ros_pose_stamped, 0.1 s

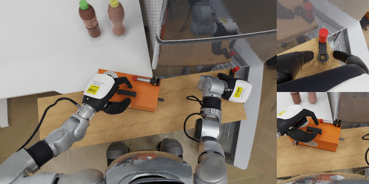R 341 -386 24, 58 -28 -76, -36 -93 7, 41, tips -19 95 191, -20 149 198, -18 100 111, -38 101 108, -57 106 101. L 271 48 156, 1 -78 -63, 97 -16 21, 33, tips 10 98 191, 12 147 196, 12 102 112, 31 108 109, 50 113 101. Camera 117 22 891, 21 -1 -98, -5 -100 0
right_pose: {position: {x: 0.3413, y: -0.3865, z: 0.0238}, orientation: {x: 0.925, y: -0.161, z: 0.332, w: 0.093}}
right_gripper: {position: 0.0410}
right_thumb: {thumb_x: -0.0185, thumb_y: 0.0948, thumb_z: 0.1905}
right_index: {index_x: -0.0196, index_y: 0.1495, index_z: 0.1982}
right_middle: {middle_x: -0.0182, middle_y: 0.1004, middle_z: 0.1106}
right_ring: {ring_x: -0.0376, ring_y: 0.1012, ring_z: 0.1075}
right_little: {little_x: -0.0567, little_y: 0.1057, little_z: 0.1012}
left_pose: {position: {x: 0.2711, y: 0.0479, z: 0.1557}, orientation: {x: 0.715, y: 0.549, z: -0.261, w: 0.345}}
left_gripper: {position: 0.0329}
left_thumb: {thumb_x: 0.0100, thumb_y: 0.0980, thumb_z: 0.1909}
left_index: {index_x: 0.0117, index_y: 0.1467, index_z: 0.1964}
left_middle: {middle_x: 0.0124, middle_y: 0.1023, middle_z: 0.1124}
left_ring: {ring_x: 0.0314, ring_y: 0.1080, ring_z: 0.1093}
left_little: {little_x: 0.0495, little_y: 0.1133, little_z: 0.1013}

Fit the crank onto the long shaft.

right_pose: {position: {x: 0.3414, y: -0.3864, z: 0.0214}, orientation: {x: 0.925, y: -0.162, z: 0.332, w: 0.093}}
right_gripper: {position: 0.0494}
right_thumb: {thumb_x: -0.0186, thumb_y: 0.0950, thumb_z: 0.1905}
right_index: {index_x: -0.0196, index_y: 0.1494, index_z: 0.1982}
right_middle: {middle_x: -0.0183, middle_y: 0.1003, middle_z: 0.1108}
right_ring: {ring_x: -0.0376, ring_y: 0.1013, ring_z: 0.1074}
right_little: {little_x: -0.0568, little_y: 0.1056, little_z: 0.1014}
left_pose: {position: {x: 0.2711, y: 0.0480, z: 0.1558}, orientation: {x: 0.716, y: 0.549, z: -0.260, w: 0.346}}
left_gripper: {position: 0.0397}
left_thumb: {thumb_x: 0.0100, thumb_y: 0.0985, thumb_z: 0.1907}
left_index: {index_x: 0.0117, index_y: 0.1459, index_z: 0.1961}
left_middle: {middle_x: 0.0123, middle_y: 0.1023, middle_z: 0.1123}
left_ring: {ring_x: 0.0314, ring_y: 0.1080, ring_z: 0.1092}
left_little: {little_x: 0.0495, little_y: 0.1133, little_z: 0.1012}
